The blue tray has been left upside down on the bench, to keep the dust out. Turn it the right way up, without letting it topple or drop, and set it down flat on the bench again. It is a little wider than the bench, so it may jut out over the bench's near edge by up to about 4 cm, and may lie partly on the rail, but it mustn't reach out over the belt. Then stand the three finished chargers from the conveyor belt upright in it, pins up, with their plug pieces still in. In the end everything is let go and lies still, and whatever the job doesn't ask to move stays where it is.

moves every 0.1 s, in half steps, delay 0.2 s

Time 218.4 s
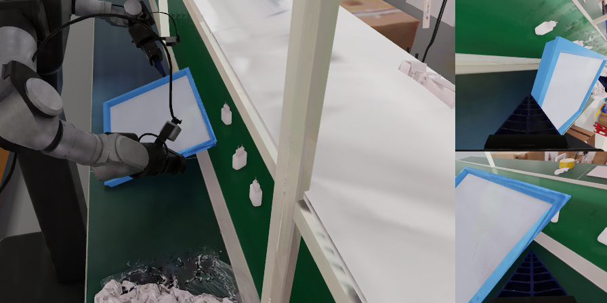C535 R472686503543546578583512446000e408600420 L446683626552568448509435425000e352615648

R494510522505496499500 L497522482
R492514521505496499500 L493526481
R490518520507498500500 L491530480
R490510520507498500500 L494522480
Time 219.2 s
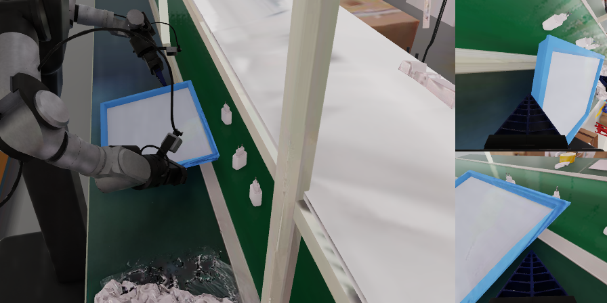C535 R472695503543546578584512446000e408607423 L446693626552567448509435425000e354620644

R482508517504498500500 L485516479
R480510518507498500500 L483520478
R477512519507498500500 L480522479
R482504517505496499500 L486514480
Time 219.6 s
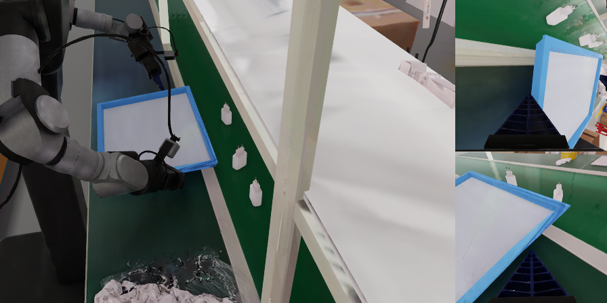C535 R470699502543546578584512446000e407610424 L443697626552568448509435425000e353622643

R481504519505496499500 L485514479
R480508518505496499500 L483516478
R478510517505498499500 L479518478
R478510517505498499500 L480514479
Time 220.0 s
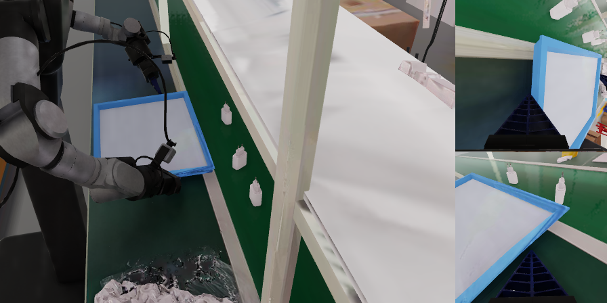C535 R467703502543546578584512447000e405613425 L440701625552568448509435425000e351623642

R478512517506498501500 L480514479
R484506518506496501500 L489508479
R486506519505496499500 L495506481
R487508520 L497508482
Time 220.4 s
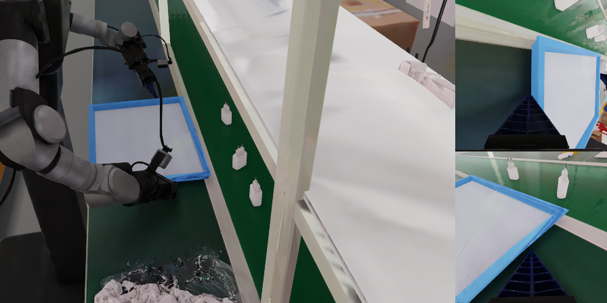C535 R464707501543545578584512447000e403616426 L436705624552568448509435425000e349624640

R492500509 L496504495
R496492495 L497496505
R499492486 L498492515
R506494478 L496494526
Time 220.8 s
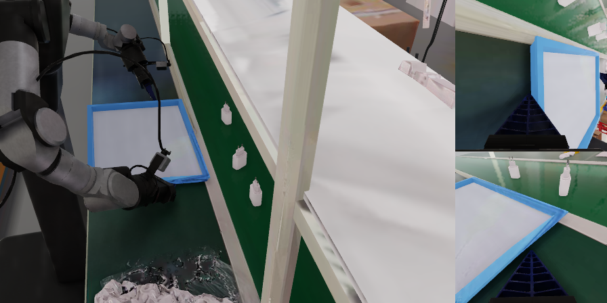C535 R463708501543544579584512448000e403617427 L435707624551567447509434425000e350625639

R506498478 L496496526
R524456487488512504500 L519454526515502491500
R544414494477524507500 L541410529529506483500
R530426512489514503500 L532430517521506485500
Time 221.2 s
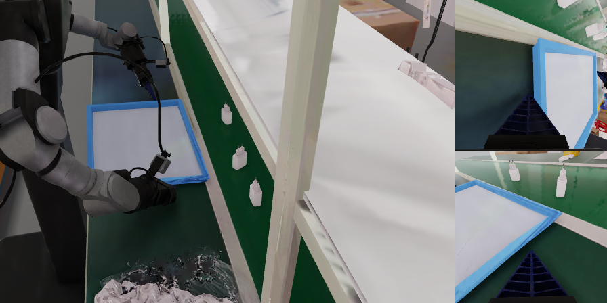C535 R465706497543545578583512446000e403615426 L434705627551567447508435425000e350624640

R501472517 L507478500506504494500e491498499
R495502501 L496504500
hold
L502498504
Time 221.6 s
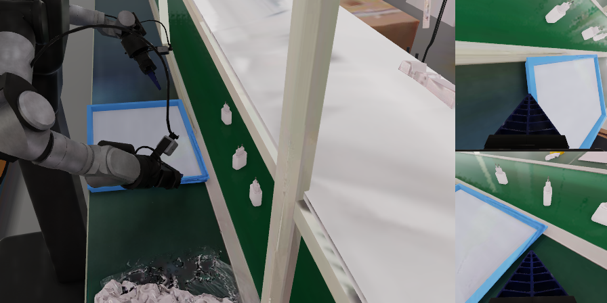C535 R470696497549552570579510439000e402606421 L439695630555569452501443418000e346619643

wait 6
R524482491496516502500 L518482485514492497500
R548464483492532505500 L538466472530486493500
R558450486492538505500 L544454452533490488500
R556450485491538504500 L541454448532490489500
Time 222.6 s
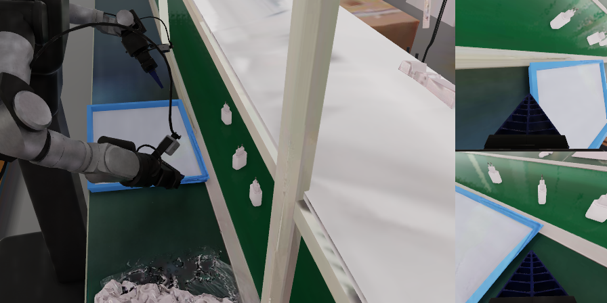C535 R473695495553555565573510432000e400606420 L442692631558572462506450414000e344618644

R540468492496524502517 L532474456520494494517
R524488496500510500517 L526490462508498495517
R516504493499506502513 L520504475505498499512
R518502494497508501500 L521506478505498499500
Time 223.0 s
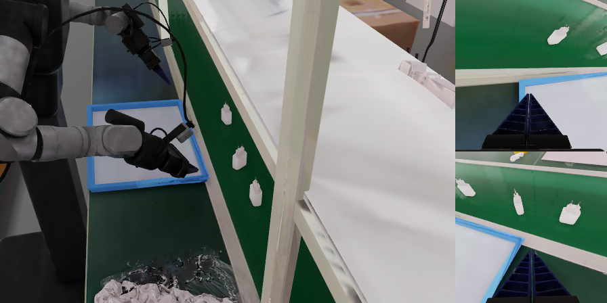C535 R482688493564559549557507418010e395609421 L450686623565574481510467406009e343617644

R519502495497508501500 L520504475504500498500
R518500497500506500500 L520506475505498499500
R518500494500506500500 L518506478
R518502494500508500517 L519504476504500498517
